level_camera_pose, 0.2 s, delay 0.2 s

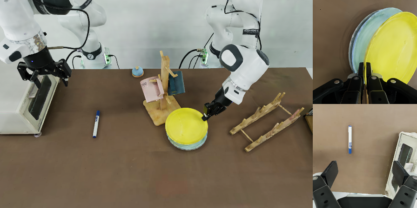R -353 577 499, 1 100 -3, -100 1 -10, 88. L 223 817 523, -46 86 -21, -79 -51 -34, 6. Camera 892, 1 81 59, 100 -1 0
R412644375501600497400501490088 L556704381454586479421449466006

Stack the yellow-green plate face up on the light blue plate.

L556709380454586477423448463000
